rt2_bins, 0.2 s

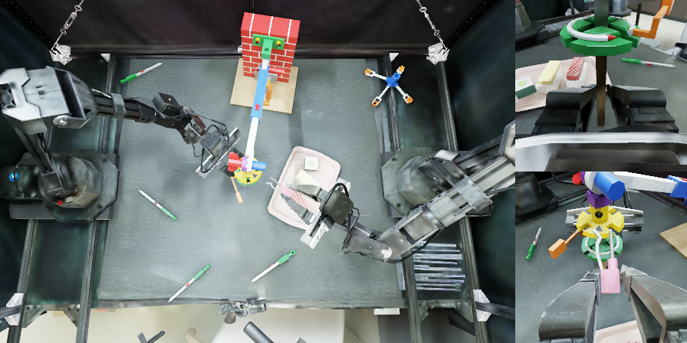R -54 -84 220, 54 79 -29, 83 -56 1, 15. L 7 8 97, -63 -72 -28, -75 66 -1, 10. Camera -165 -10 877, 23 -1 -97, -1 -100 1

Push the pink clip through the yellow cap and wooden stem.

0 128 128 128 128 128 128 255 126 128 131 126 128 126 255
